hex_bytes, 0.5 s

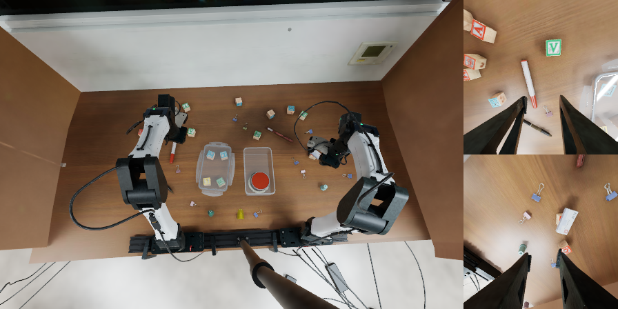R 374 791 284, -1 100 0, 52 0 85, 36. L -228 813 390, -3 99 16, 97 7 -24, 44. Camera 918, 0 93 36, 100 0 0

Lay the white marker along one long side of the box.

800800800800800800A307E56689FB7E780B6968B5
